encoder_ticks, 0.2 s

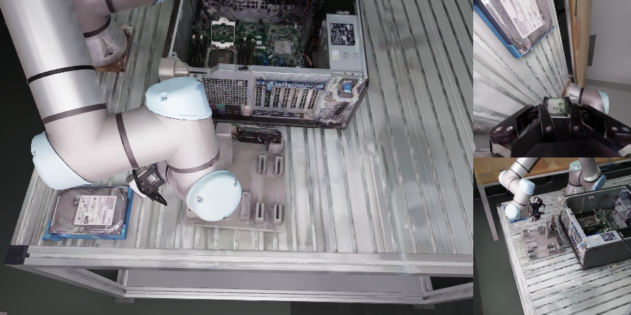R joints 21 -62 97 -69 -105 -108, 312 185 87, -65 -55 -53, -31 -45 84, 44. Camera 682 388 700, -46 -1 -89, -3 100 0
2288,1347,3151,1262,849,814,44

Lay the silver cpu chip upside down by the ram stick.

2237,1274,3282,1203,868,675,4
